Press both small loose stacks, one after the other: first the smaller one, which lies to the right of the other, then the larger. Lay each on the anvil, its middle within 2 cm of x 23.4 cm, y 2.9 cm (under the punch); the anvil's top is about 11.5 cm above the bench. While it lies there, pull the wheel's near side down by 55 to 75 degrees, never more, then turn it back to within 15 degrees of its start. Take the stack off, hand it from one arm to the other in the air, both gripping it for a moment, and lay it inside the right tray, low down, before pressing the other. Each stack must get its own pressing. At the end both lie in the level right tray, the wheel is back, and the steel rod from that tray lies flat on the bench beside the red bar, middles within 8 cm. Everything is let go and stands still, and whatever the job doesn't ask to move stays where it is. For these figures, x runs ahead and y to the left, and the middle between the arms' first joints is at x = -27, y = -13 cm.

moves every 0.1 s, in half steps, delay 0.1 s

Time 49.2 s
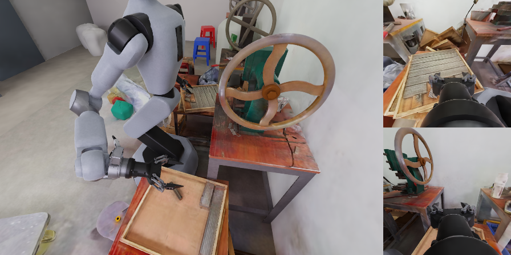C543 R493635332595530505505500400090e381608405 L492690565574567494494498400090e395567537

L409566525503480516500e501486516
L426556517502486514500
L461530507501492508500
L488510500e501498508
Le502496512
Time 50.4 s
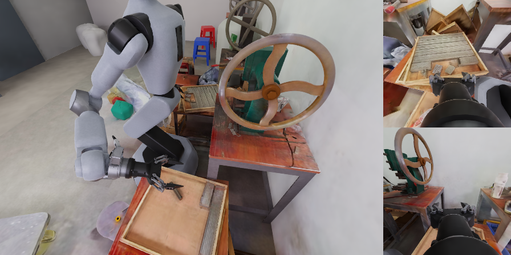C543 R493635332595530505505500400090e381608405 L479701569567574499499500400087e396565542

L510506510504536511490e550468607
L507508507504540513486
L507508503502536512490
L507508507504536511486
L510506510504538511490e550488564
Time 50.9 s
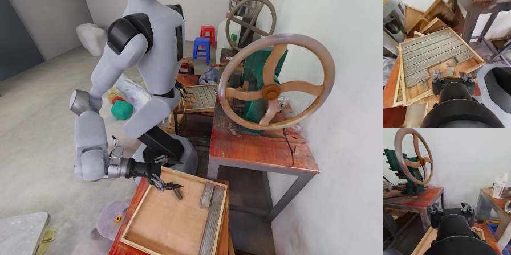C543 R493635332595530505505500400090e381608405 L482702570556580481466501406068e407560562

L512510512504534511487e551494560
L512516508504532511491
L510528498501518506495
L515534495
L509536492
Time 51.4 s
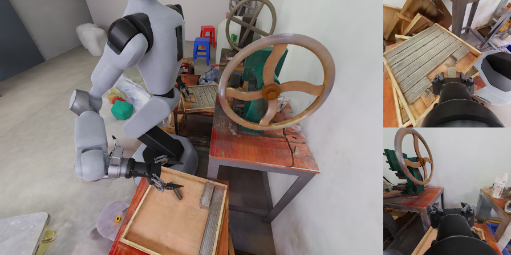C543 R493635332595530505505500400090e381608405 L486707571544585470444500417053e418561574

L511534494
L506522499500500502460
L502510500500500502460
L500504502502500500460
L500504502502500500468
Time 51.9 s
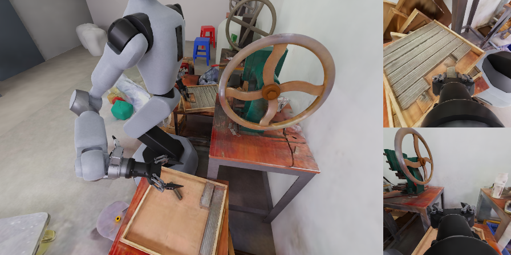C543 R493635332595530505505500400090e381608405 L487711570544585470444500417034e419566574

L500504502500500500468
L500504500500500500468
hold
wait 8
R512480512487496496500 L498472502
R525460524474492492500 L498440502
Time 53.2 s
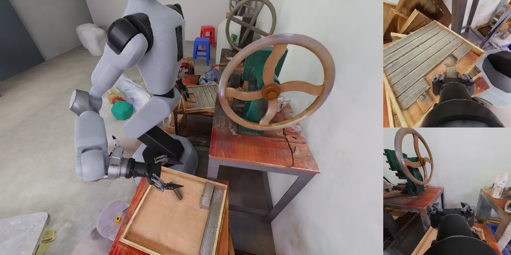C543 R493634332595530505506498400090e381608406 L487710570544585470444500417034e419564574

R538436540461488487495e483484507 L515406491498500498490
R547420548452484484495e481482506 L530388474497500494490
R551420558451482486493 L554396452494502489490
R552416554449482485500 L570410437491504485490
R551414556450482483494 L583418428489504484490
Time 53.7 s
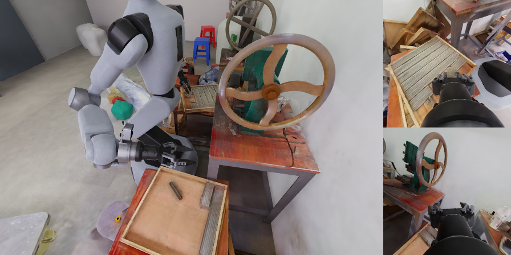C543 R503618342598521507515458410084e379606407 L494687564548582467444500417034e415548574

R550414554450482483500e499498486 L580424427489502486490e485494486
R552416554450484483495e500498478 L580426427489502486490e485502484
R551418558449482485500 L586422426489502484490
R551414558448482483495 L588422425491502483490
R551412556448482483500 L586424424491502483490
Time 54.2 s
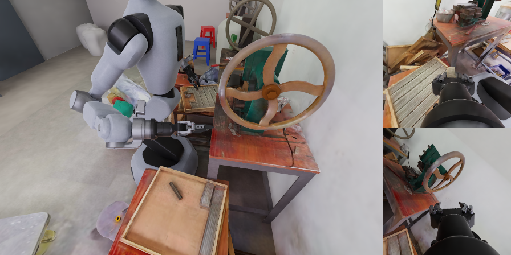C543 R516598355598511514518420442076e382609403 L514669546556572459442499419034e413547572

R551414556450482483494 L585428418491504485490
R551412556450482483500 L584430416492506487490
R550414554448482483494e542514427 L584430412492506489490
R551414556448482483500 L581434410494504489490e520550511
R549416556448482483495 L580436404494506489490e527562513
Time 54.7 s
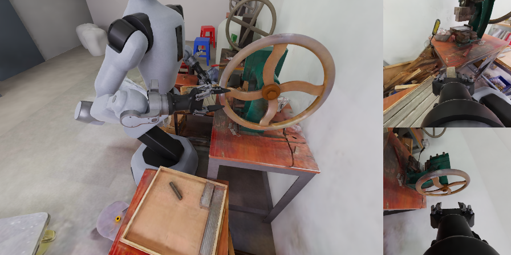C543 R529577367597506525510401488068e392613389 L534653526561563453440499420034e417553575

R549414556448482483500 L580436402494508491490
R549414556450482483495 L579440398497508492490
R549414556448482483500e559454376 L577442395497508494490
R547418557448482483494e556430368 L574446389497508496490
R546422555449482485500 L574448391497508496490
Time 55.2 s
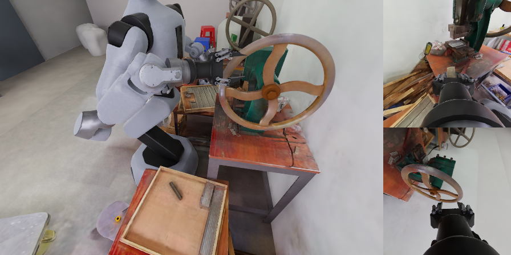C543 R543555380593507537493407535061e408608362 L553640502561560449436500423034e433570581

R540436544459486487500 L569450388497510496490
R532448533466488490500 L570454390500510498490e668568517
R517474517483494495500e507434450 L558460404500508498490e659542512
R505492503e484458479 L548470426502508498490
R502506498 L525486461
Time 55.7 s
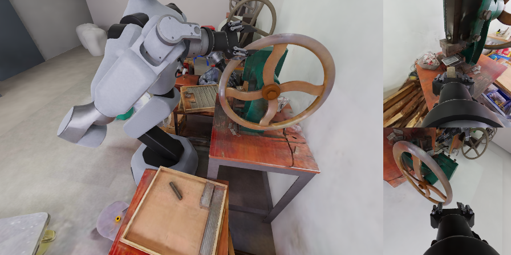C543 R551542388589510544480421558058e417591340 L569631477558560445432499427034e466587585

L512492488e534488508
Le516486509
hold
hold
hold
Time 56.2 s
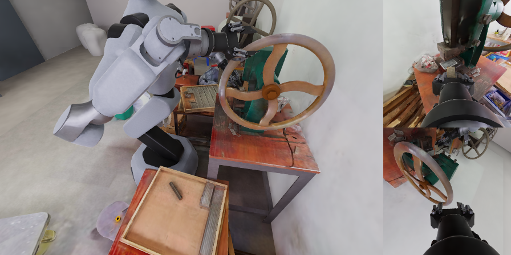C543 R551542388590510543481421558058e416589340 L571630474557560444431500428034e476588585

R507500507 L508500488500488500490
R516502511 L514502475500476500490
R519504515e502462479 L508498454498472500490e566550462
R519504517e500458478 L509496450500470500490e573566442
R521508515 L509496446498470498490
R521506515 L510498443496470499490
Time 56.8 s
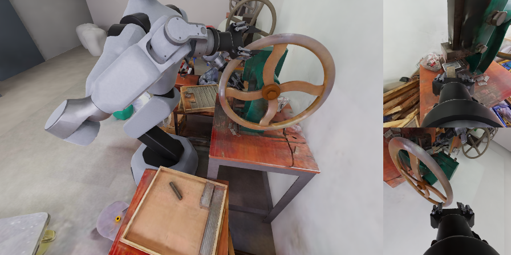C543 R555542391590510543481421558058e416582336 L575631468570561463452501412034e487600575

R521504515 L522502451498472500490e551574399
R521504515 L535502457498478500490e559552412
R521504513 L541502470500486500490
R521504513 L539504481500492500490
R521504515 L533506490e548486495
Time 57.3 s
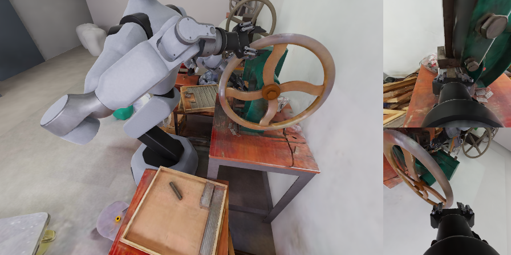C543 R561543394590510543481421558058e421576332 L584631458576560477472500404034e497616554

R519504515e525486489 L526512495e553472515
R512502508498500502460 L514510501504500499514
R504502501498500502460 L507508503502498502514
R500500500500500500460 L505506503500498502512
R498498502502500500470
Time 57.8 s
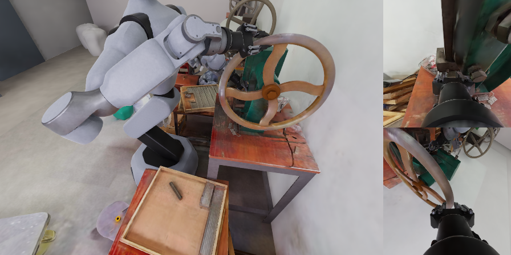C543 R563544396590511543481421559031e424574330 L587632457577560478473500404046e503614554

R500498502500500500470
R500498500500500500470
hold
L474496511500504500500
L447492520500506500500
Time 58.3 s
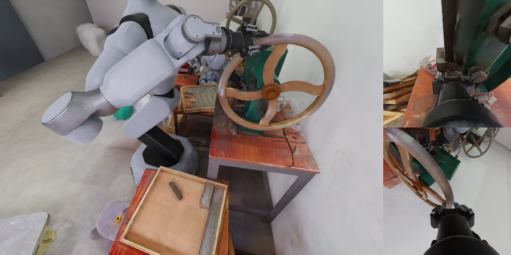C543 R563544396590511543482421559031e424574330 L586632458577560478473500404046e503613556

L433490524500514500500e494438582
L434492526500520500500e504408603
L459496520502514500500
L481500506
L494502499
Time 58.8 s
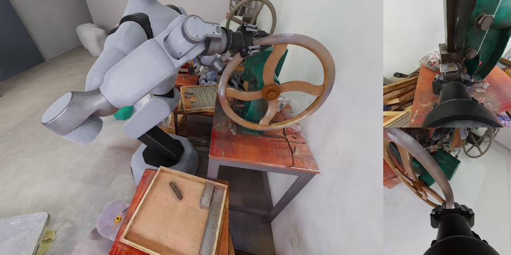C543 R563544396590511543482421559031e424574331 L574631463574560470463500407046e501600571

L496502499
hold
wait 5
R492502501499498494490
R486504502498498490490
R470512505496500480490
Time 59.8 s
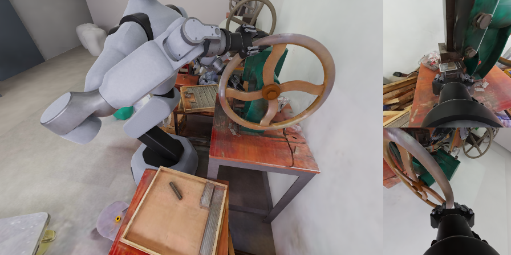C543 R562544396590509544479422559031e421577333 L574631463574560470463500407046e501600571

R457518510495500470490
R445528512496500464490
R441534513495500462490
R441542513495500462490
R445548512495500460490
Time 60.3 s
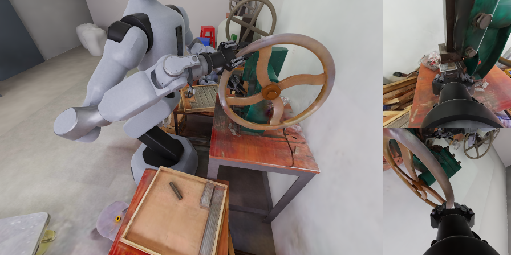C543 R551550398588484544457437564031e404597352 L574631463574560470463500407046e501600571

R449552509497500460490
R453556508497498460490
R461560507497498460490
R465562506497500460490
R470564505497500460490
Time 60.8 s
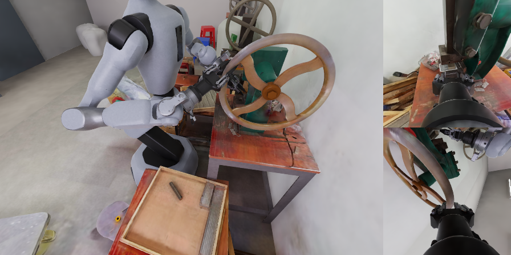C543 R539563400576455547436463567030e392608375 L574631463574560470463500407046e501600571

R474566505495498460490
R482562503496498464490
R489556504496500468490
R494538503498500478490
R498526502500500488490
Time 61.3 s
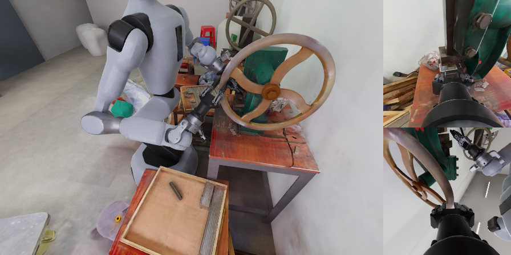C543 R533577401557435550428490568030e400617384 L574631463574560470463500407046e501600571

R500512502
R500506502
hold
hold
hold
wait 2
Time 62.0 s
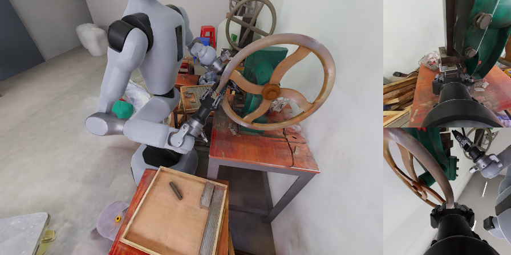C543 R533579401554433551427493568030e402619385 L574631463574560470463500407046e501600571

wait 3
R502494502501500506490
R504488501502500510490
R508468501502500520490
R512450500503500528490
R520436498506500535490
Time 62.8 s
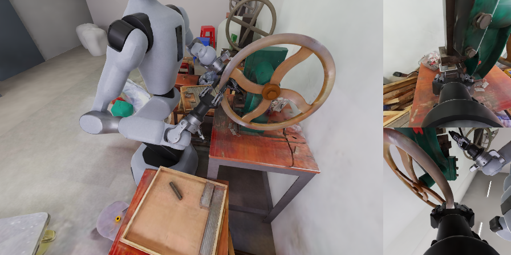C543 R534574401563440549429480568031e397614382 L574631463574560470463500407046e501600571

R526430497505500540490
R532432496505502540490
R534436496503502540490
R537442493503502542490
R541444493503502540490
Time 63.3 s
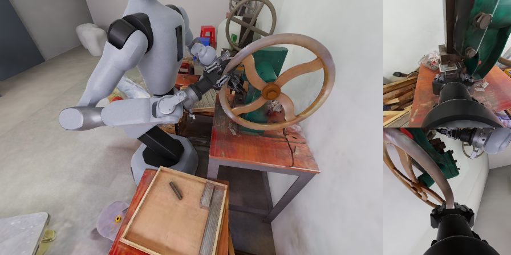C543 R542560400580461545441452565031e392604370 L574631463574560470463500407046e501600571

R545446492503502540490
R549450491503500540490
R553454490501500538490
R557458490501500538490
R555466488500500535490
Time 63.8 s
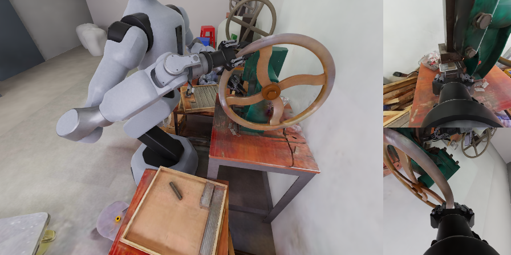C543 R554548398590493544465428560031e409595348 L574631463574560470463500407046e501600571

R549472489501502528490
R535480492499502518490
R522488496498500513490
R509492496499500506526
R502494498498500500526
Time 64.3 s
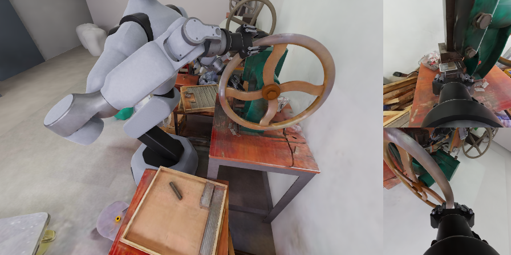C543 R563544396589511544481421558032e424576331 L574631463574560470463500407046e501600571

R498494500500500498522
R498494500500500498506
R498494500
R498494500
R500496500
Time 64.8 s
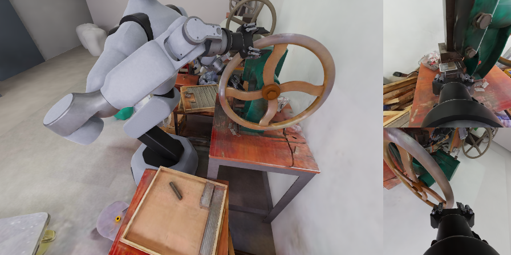C543 R563544396589511544481421558055e424575331 L574631463574560470463500407046e501600571

hold
hold
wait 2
R486498492 L519504491500492500500
R474496482 L535508481502484500500
R470498479 L540512476500486500500
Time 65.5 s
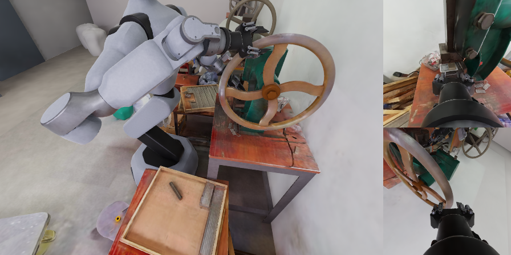C543 R562543395589510544480421558055e422575332 L576631462575560473467500406046e502603568

R470498479 L541512478500490500500e540514460
R470496479 L538508487500494500500e545494480
R469494477 L534504488
R469494477 L519502494500498500460
R469494477 L508502499502498500460
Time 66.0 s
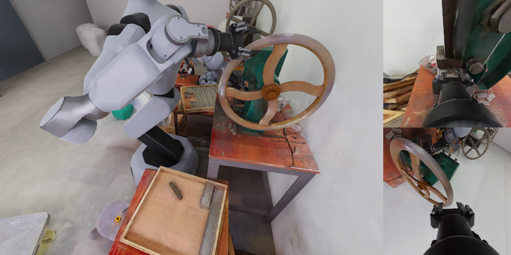C543 R554543390589511544481421559055e415581336 L584633458577560478472500404040e509607560

R483496487e483508509 L502502498500500500466e517488503
R495496495e490494500 L502502498500500500467e515486505
L502502502502500500467
hold
hold
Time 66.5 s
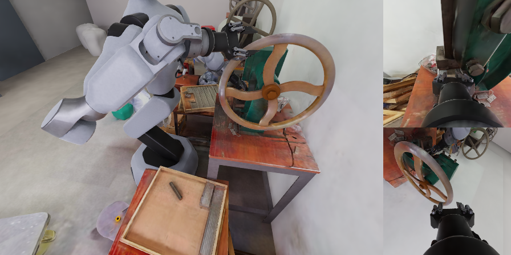C543 R551542387589510544480421559055e412584339 L585633458577560478473500404034e511605561

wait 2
R481524497506504511500 L483494509500510500490
R464548492514506522500 L467486518500520500490
R445570490522508533500 L447488520502534498490
R432588486527510540500 L435490514501548496490
R431594490528512542506 L426504493504552491490e487374588
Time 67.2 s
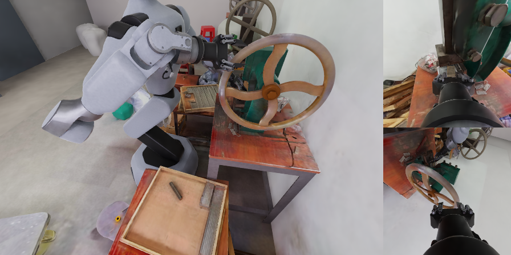C543 R541554386588523542500412548055e405588344 L577633460571560463454500411034e509593573

R434598494528512542506 L422512471506550487490e493414550
R437602501528512542506 L409526455506552491490
R442604506528512544500 L413526455506552489490
R446608516528512544500 L413526455506552489490
R451610521530512543500 L415526458506550489490
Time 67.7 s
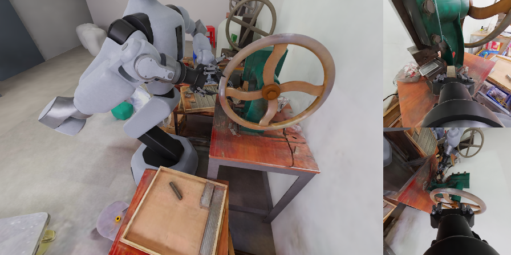C543 R524581387578546542540411522062e391591356 L557637452553555436418512443034e507574585

R457614532530510541500e453466521 L419524456506550487490
R462616537528510542500e459456507 L421524455506550487490
R465618545526510542505 L420522453504550487490
R473614552527508540505 L420518451504552487490
R478614557527508538500 L420518451504552487490
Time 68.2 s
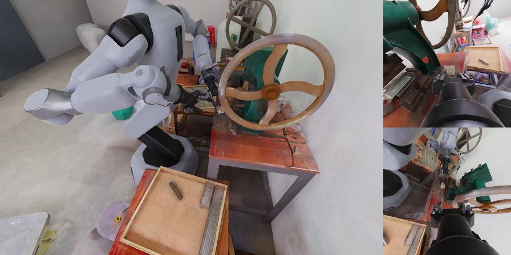C543 R514610396563561549571430496065e383585360 L535644441524555420404525489034e508574585

R484614560525508536500 L424516451504550487490e512544474
R490610567522506535500 L436514459502540489490e510544474
R494606568520506533500 L453508466501530492490
R496588558517504527500 L474502480499518496490
R498570547514504522500 L494494489
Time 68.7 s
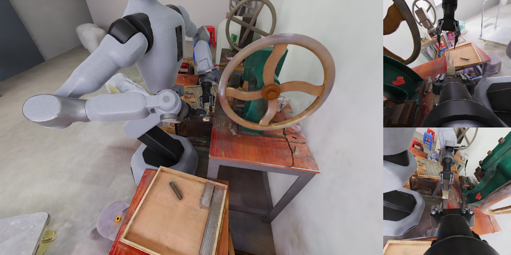C543 R511636413547567558588458478067e390582351 L519650432499558418409533525034e512582579

R502538524506502511500 L501494496
R501510508 L497492496
L497492496
L497492494
L497494496
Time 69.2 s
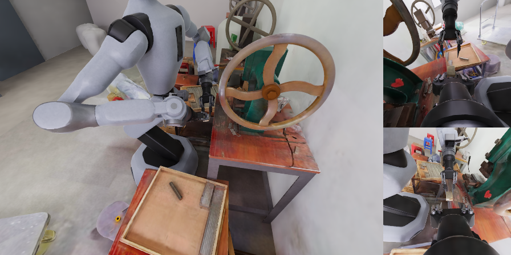C543 R511643417542567561590465476067e395586349 L519649432498557418409533526034e512582579

L498496498
hold
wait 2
R508512513500502500491
R515524526500502500491
R515524536502500500488
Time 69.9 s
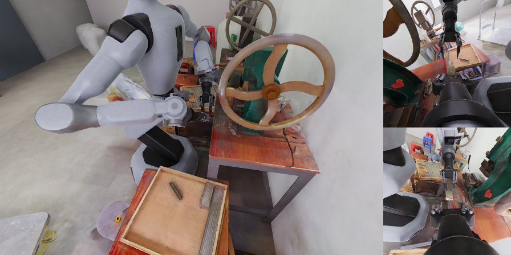C543 R512645418543568560590465475062e396588350 L519649431498557418409534526034e512582579

R516520534502500500493
R514514530502500500495
R511512526
R507506515502500500460
R503502506502500500460
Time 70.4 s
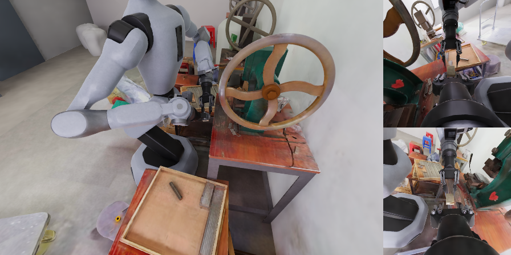C543 R515649425543567560590465475047e400595352 L519649431498557418409534526034e512582579

R502500502500500500460
R500500502500500500467
R500500502500500500467
R500500502500500500467
L500500498500500500527
L500500498500500500527
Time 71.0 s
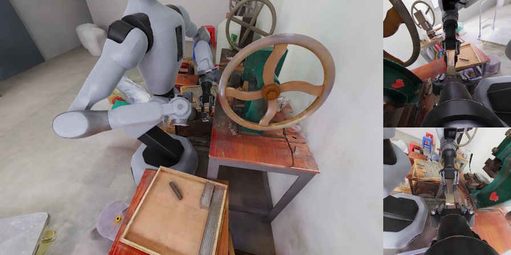C543 R516649426543567560590465475033e400595353 L519649431498557418410534526036e512582579

L500500500500500500524
L502502500502500500507
hold
hold
hold
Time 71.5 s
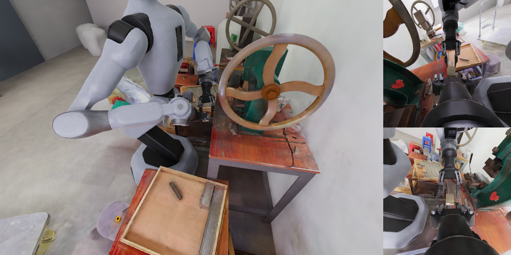C543 R516649426543568560590465475033e399594353 L519649431498557418410534526060e512581579

R487504474502508502490 L499492531498494502500
R474508448505518505490 L500482557495490507500
R457518416506528511490 L499510575489478518508
R449522397508534513490 L502538579485464527508
R445528388508536513490 L498564590488460533512
R445530386508536513490 L494564589486460533508
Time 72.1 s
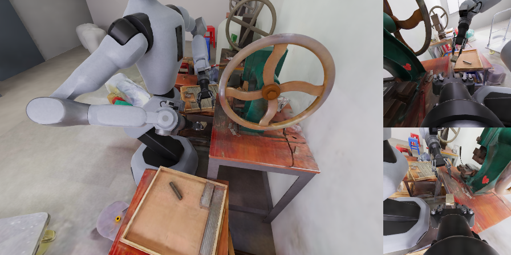C543 R507652409551567555584474453034e385584357 L519649445507547412403522503067e506569588

R449540387508536513490 L492564593486460533511
R456548388508538513490 L491566597486460533508
R465564397508536513490 L487568608489460530510
R472576403508532511490 L480568617491458530507
R485590415508528509490 L471562623496462525507e470492512
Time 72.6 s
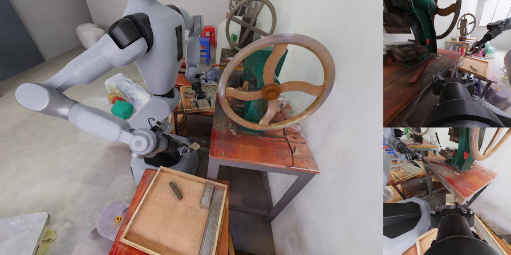C543 R497664382559569542567487427034e374580368 L518662468530536412407491465083e501563591

R493600426508524509490 L463560624502466522500e470490512
R504606440505520507490 L463550624505468517500
R511612447505518507490 L459544623508472513500
R512614453505516507490 L451540623510476510500
R513614449505516505490 L453536624514476508500
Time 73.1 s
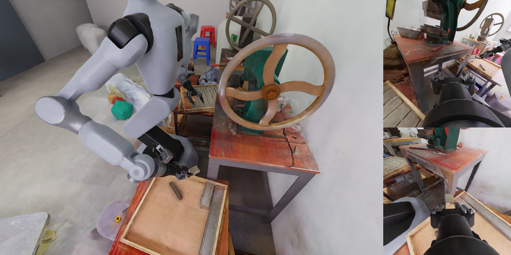C543 R498690366562571534552496415034e381592369 L509673496548543423423478440088e490560594

R509602460503512504490 L457534644517472505500e324454513
R505592469503510504490 L453536655519474505500e325450499
R503566483502506502490 L456536650519474507500
R499546492 L461532635517476505500
R499522496500500500521 L456530626515478505500e382478466
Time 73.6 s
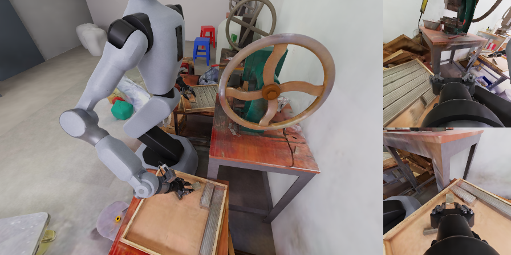C543 R500712359563571531545499411034e392605371 L497681527559553440438482423088e455552594

R499506496500500500521 L456530630517476505500e391484461
R500500498500500500518 L457530632517476505500
R498502498500500502505 L454528628515478505500
R491482494 L454528626515480505500e432504461
R484462491 L454528628515478505500e434510459
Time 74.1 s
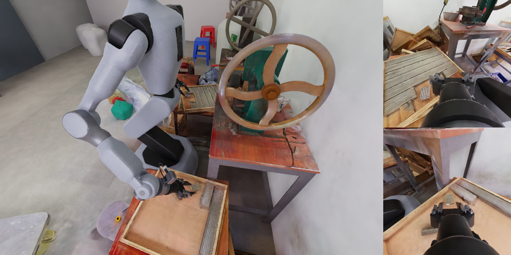C543 R499713359563571531545500411053e392605371 L484688560567563461457490410088e431550585

R482438489 L456528630515476505500
R484424493 L458528625515478505500
R489430494e464466502 L462524602513484504500e455526463
R493442495e472474505 L468520583511486502500e447530455
R495470497 L487508551506488501500
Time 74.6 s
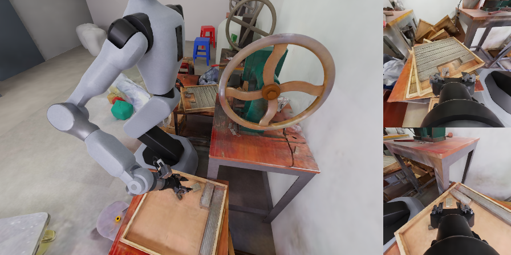C543 R496698357563572531545500411053e385598370 L474694584569569478472498404088e421553578

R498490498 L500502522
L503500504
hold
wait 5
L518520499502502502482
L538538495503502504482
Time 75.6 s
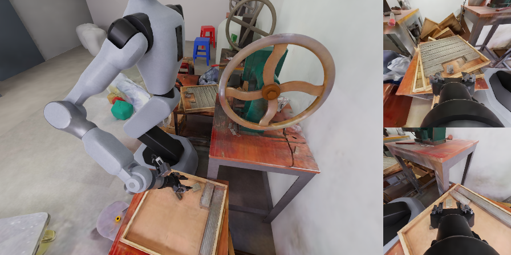C543 R496696357563572531545500411053e383596370 L474696589569571483475500403083e418557575

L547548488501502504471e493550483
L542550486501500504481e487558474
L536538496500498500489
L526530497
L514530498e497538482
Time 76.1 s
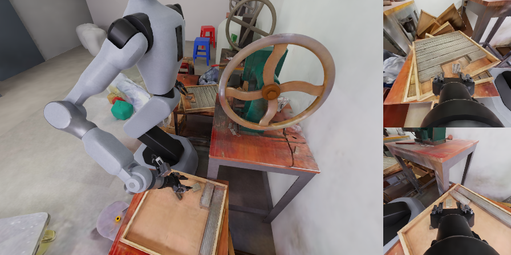C543 R496696357563572531545500411053e383596370 L485707587567572482474500403055e419566573

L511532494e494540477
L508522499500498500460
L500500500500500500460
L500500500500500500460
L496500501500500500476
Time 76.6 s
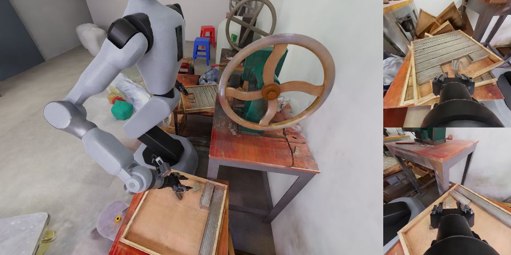C543 R496696357563572531545500411053e383596370 L485708587567572482474500403010e419569572

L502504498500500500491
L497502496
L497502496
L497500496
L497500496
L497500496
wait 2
